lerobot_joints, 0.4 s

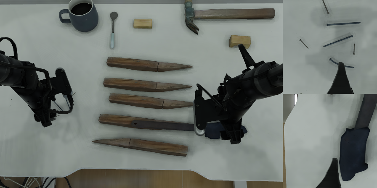R joints 23 121 -44 -1 17 -72, 254 -185 73, -1 2 -100, 99 12 0, 69. L joints -2 122 -50 3 20 61, 302 285 56, 0 0 -100, -92 -38 0, 49. Camera -5 0 842, 41 3 -91, 0 -100 -3
{"right_j1.pos": 23.2, "right_j2.pos": 120.5, "right_j3.pos": -44.2, "right_j4.pos": -1.0, "right_j5.pos": 17.2, "right_j6.pos": -72.0, "right_grip.pos": 69, "left_j1.pos": -2.0, "left_j2.pos": 121.9, "left_j3.pos": -50.3, "left_j4.pos": 2.8, "left_j5.pos": 20.3, "left_j6.pos": 61.0, "left_grip.pos": 49}

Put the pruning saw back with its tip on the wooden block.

{"right_j1.pos": 24.2, "right_j2.pos": 131.5, "right_j3.pos": -45.1, "right_j4.pos": -8.6, "right_j5.pos": 7.2, "right_j6.pos": -64.3, "right_grip.pos": 70, "left_j1.pos": -2.0, "left_j2.pos": 121.9, "left_j3.pos": -50.3, "left_j4.pos": 2.8, "left_j5.pos": 20.3, "left_j6.pos": 61.0, "left_grip.pos": 49}
